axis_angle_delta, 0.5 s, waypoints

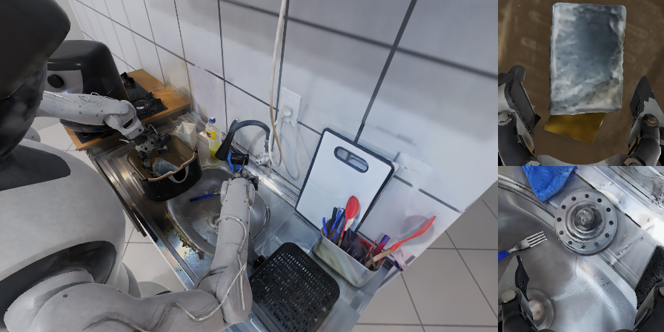R 565 72 36, 57 52 -64, 67 -74 0, 109. L 353 383 63, 20 -43 -88, -91 -42 0, 93. Camera 127 -417 809, 48 50 -72, 73 -69 1

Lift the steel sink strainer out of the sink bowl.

right position: 1.7 1.4 -1.0; gripper: 11.0
left position: 0.0 -0.4 6.4; rotation: -0.89 -0.46 0.03 10.0; gripper: 9.4
